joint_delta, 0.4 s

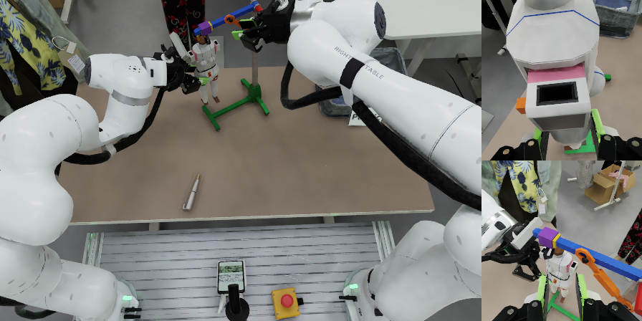R joints 53 -14 -17 -117 48 154 -61, 552 -27 436, 47 75 -46, 86 -51 3, 34. L joints -10 1 -8 -122 -79 147 107, 603 96 215, 40 -74 -53, -88 -47 -2, 48. Camera -140 -8 1093, 45 -1 -89, -4 -100 -1

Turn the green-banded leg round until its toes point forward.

L502495494495498502499460
